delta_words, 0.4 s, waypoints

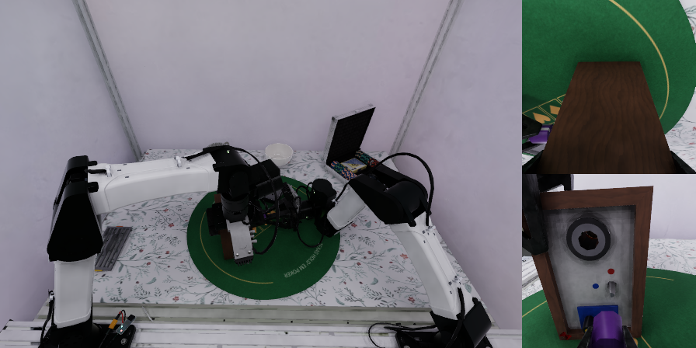R 11 582 480, -97 0 -25, -25 3 97, 21. L -68 520 399, -7 96 25, -97 -1 -25, 86. Camera 655, 0 65 76, 100 0 0

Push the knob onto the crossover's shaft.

R left 12 up 4 away 2 tipaway 2 tipleft 1 close 11 L right 2 down 4 tipaway 0 close 14
